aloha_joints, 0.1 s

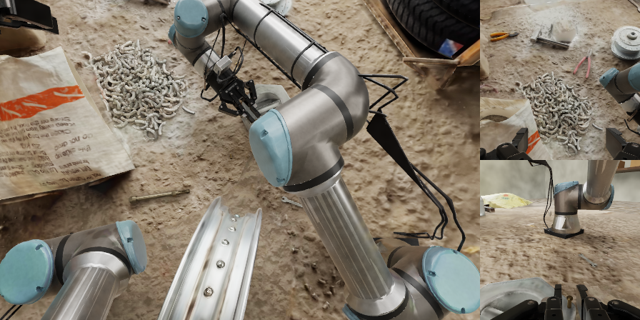R joints 125 -26 38 -32 -100 -3, 408 -32 103, -66 -67 -34, -71 70 -1, 20. L joints -75 -54 -112 -74 82 -168, 382 343 450, 51 0 -86, 1 -100 1, 88. Camera 72 3 770, 29 0 -96, 2 -100 0
[-1.313, -0.942, -1.952, -1.295, 1.436, -2.924, 1.00, 2.176, -0.453, 0.659, -0.559, -1.754, -0.049, 0.23]

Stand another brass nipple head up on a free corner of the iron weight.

[-1.313, -0.942, -1.952, -1.295, 1.436, -2.924, 1.00, 2.182, -0.564, 0.751, -0.662, -1.764, -0.120, 0.22]
